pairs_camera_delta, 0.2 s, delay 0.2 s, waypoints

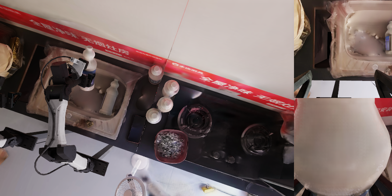R -310 -133 941, 30 -45 84, 90 42 -10, 76. L -636 -30 837, 13 -34 93, 95 30 -3, 98. Camera 1123, 0 -10 -99

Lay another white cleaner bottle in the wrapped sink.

R: position x=-126 y=+28 z=+7 rotation rx=-11.6 ry=-16.1 rz=-6.6 grip=-16 | L: position x=+0 y=+0 z=+0
